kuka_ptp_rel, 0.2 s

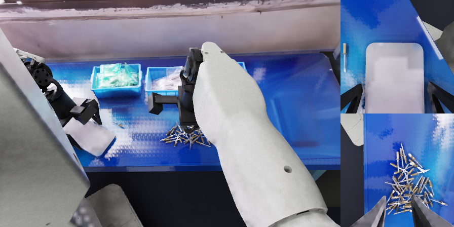R joints -52 -33 84 106 25 -9 83, 394 14 84, -15 6 -99, 46 89 -1, 34. L joints -48 49 -12 -132 -5 38 28, 172 173 22, 21 -43 -88, -89 -46 2, 89. Camera 170 -299 704, 27 49 -83, 84 -54 -4

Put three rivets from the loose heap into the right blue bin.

R: PTP_REL {A1 -2.44, A2 1.97, A3 5.33, A4 1.55, A5 2.24, A6 6.16, A7 -0.32}
R: GRIP(35.2)
L: PTP_REL {A1 -1.68, A2 1.83, A3 2.53, A4 -3.28, A5 2.58, A6 -0.25, A7 -0.98}
L: GRIP(89.9)
